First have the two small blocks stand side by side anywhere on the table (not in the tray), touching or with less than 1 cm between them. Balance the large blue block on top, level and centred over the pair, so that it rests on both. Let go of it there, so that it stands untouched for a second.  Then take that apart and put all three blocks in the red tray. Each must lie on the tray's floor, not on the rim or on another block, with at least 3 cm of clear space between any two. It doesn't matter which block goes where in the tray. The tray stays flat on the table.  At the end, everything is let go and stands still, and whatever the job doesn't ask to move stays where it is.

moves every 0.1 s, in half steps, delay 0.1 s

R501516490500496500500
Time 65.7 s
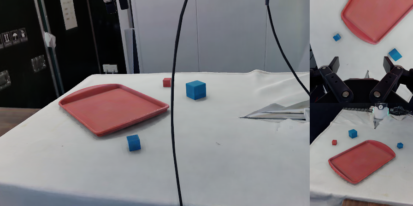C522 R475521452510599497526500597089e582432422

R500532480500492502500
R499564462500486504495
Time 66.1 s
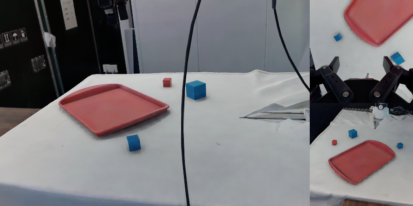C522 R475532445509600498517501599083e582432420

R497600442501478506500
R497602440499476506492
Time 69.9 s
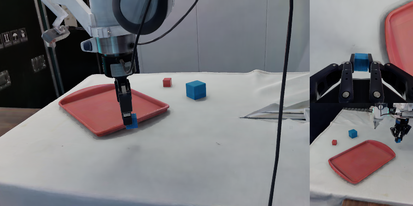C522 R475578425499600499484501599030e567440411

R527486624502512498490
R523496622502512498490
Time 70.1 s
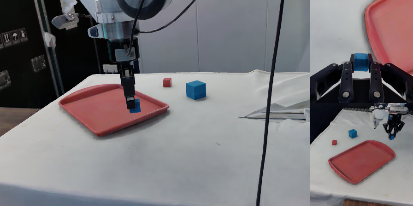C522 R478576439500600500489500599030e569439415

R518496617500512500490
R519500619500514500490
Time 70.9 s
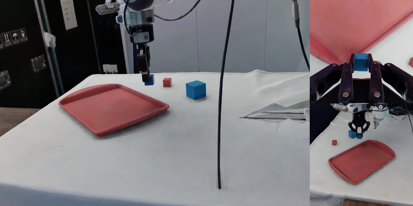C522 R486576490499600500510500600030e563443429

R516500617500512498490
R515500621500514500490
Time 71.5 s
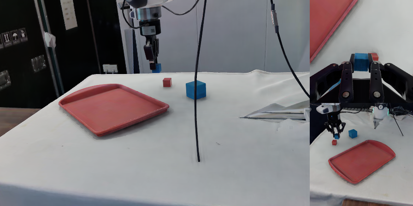C522 R492578526500600500524500597030e555454442

R500532534
R496528515500502500490
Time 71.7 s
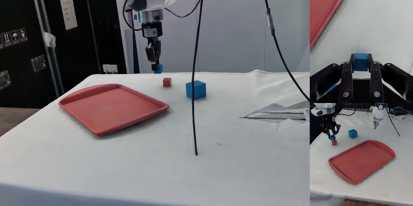C522 R493582531500600500525500597030e553457446

R496510500
hold
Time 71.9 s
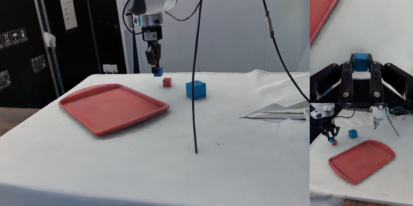C522 R492584531500600500525500597030e552458446

R500494502
R500496500
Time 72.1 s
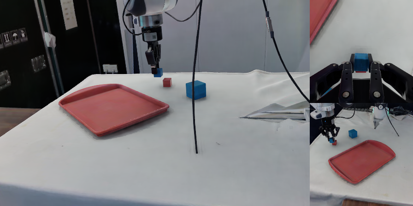C522 R492584531500600500526500597030e552459446

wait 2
R500510498
R498522496
R496534499
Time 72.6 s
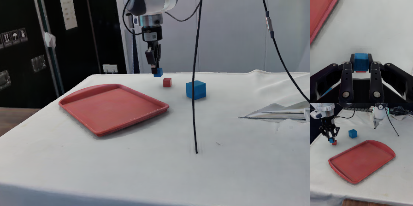C522 R492585530500600499526501597030e551459447

R496538500
R498532502
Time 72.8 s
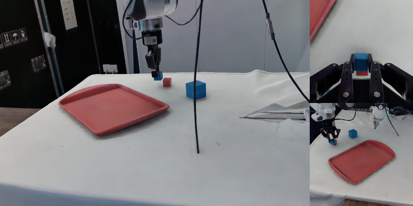C522 R492589530500600500526500597030e550461447

R499526504
R497518504
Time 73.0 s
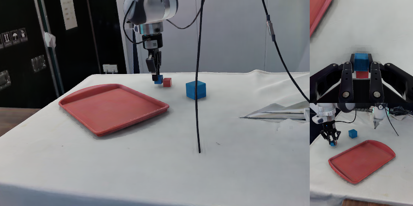C522 R492592530500600500526500597030e550462448

R496514502
R496508502500500500523
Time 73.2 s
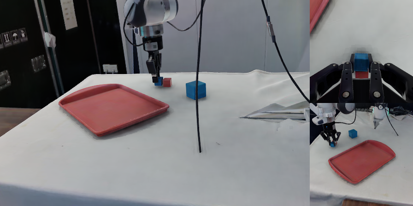C522 R492593530500600500526500597030e549463448

R498504502500500500523
R498502502500500500523
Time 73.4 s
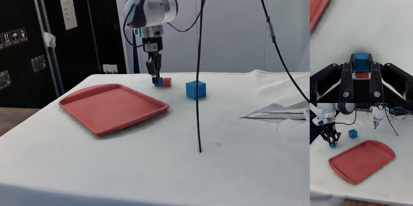C522 R492594530500600500526500597036e549463448

R500502500500500500516
R498502500500500500507
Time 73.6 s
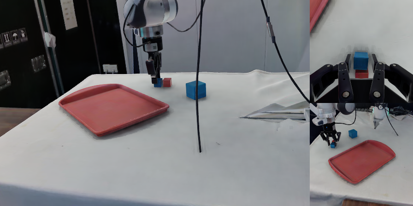C522 R492594530500600500526500597053e549463448

hold
hold
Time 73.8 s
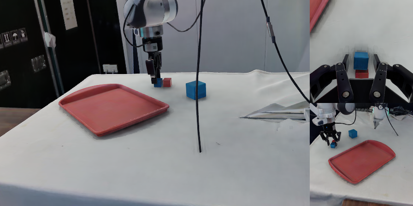C522 R492594530500600500526500597052e549463448

R500482502
R500462502
R514430484500484500505
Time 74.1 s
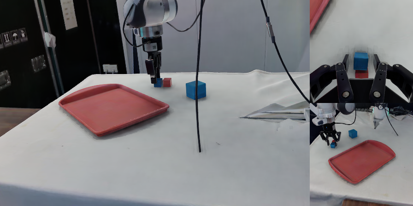C522 R492591531500600500526500597052e550462448

R530414466500466500505
R558434432500458500513
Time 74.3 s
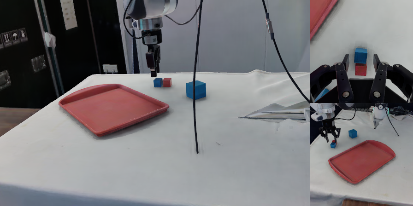C522 R494582528500600499514501599058e555455445

R576460416502456500508
R585490407502454500514
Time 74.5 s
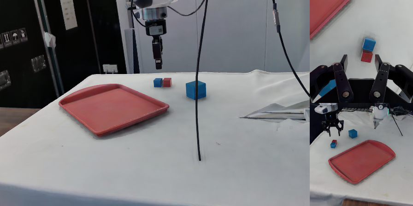C522 R501577520500600499497501600066e562447441

R583496405502454500507
R580502412502456500514
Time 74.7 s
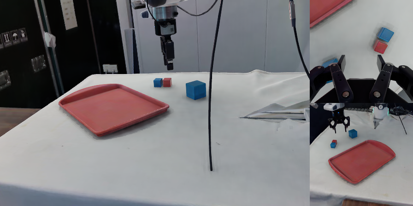C522 R509577510500600499480501598073e570441437

R577506418502458502507
R562516430500464502510
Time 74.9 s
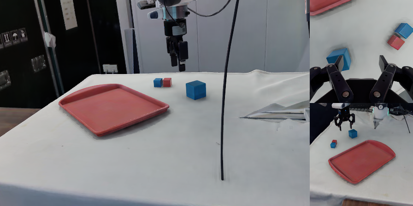C522 R517578501500600500465500594081e577436435

R550522446500472500500
R527524473502482500500
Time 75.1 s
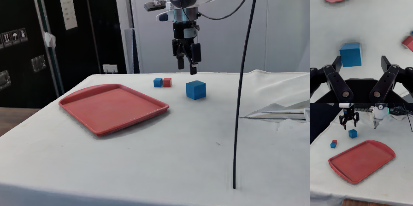C522 R522580495500600499455501589083e581434434

R512526484502490500500
R501514494
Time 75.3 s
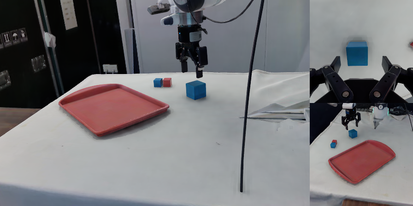C522 R524582493500600500452500588084e581434434

R502506498
hold
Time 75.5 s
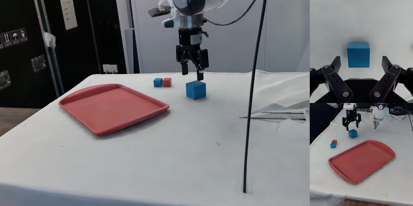C522 R524583493501600500452500588084e580435434

hold
hold
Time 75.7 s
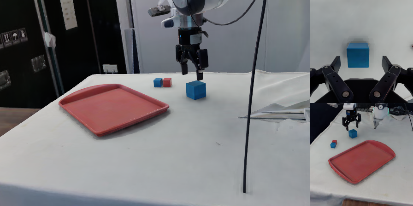C522 R524583493500600500451500587084e580435434

hold
R504514498
R506528497
R504542498500500502494
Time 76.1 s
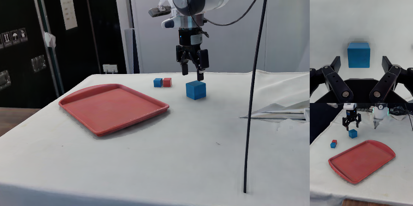C522 R525585493500600500451500587084e579435434

R500546500500500502494
R496534500500500500495
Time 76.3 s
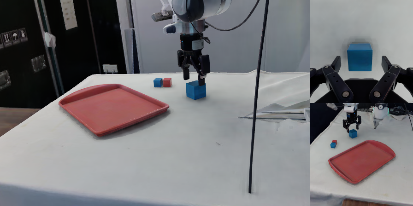C522 R525590492500600500451500587078e575437435

R496522502
R494508501500498500460
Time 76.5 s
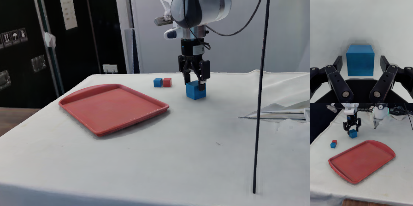C522 R525592493501600500451500587078e573438436

R498504500500500502460
R500502502500500502460
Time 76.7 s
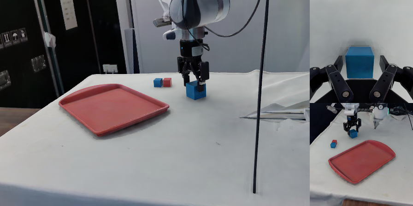C522 R524592492500600500451500587066e573439436

R500502500500500500460
R498502500500500500460
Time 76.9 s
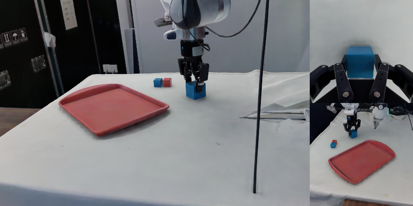C522 R525592493500600500451500587051e573439436

R498502500500500500460
R498502500500500500460
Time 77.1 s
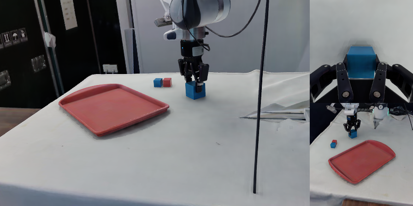C522 R525592493500600500451500587051e573439436

R498480502500506500460
R498456502500514500490
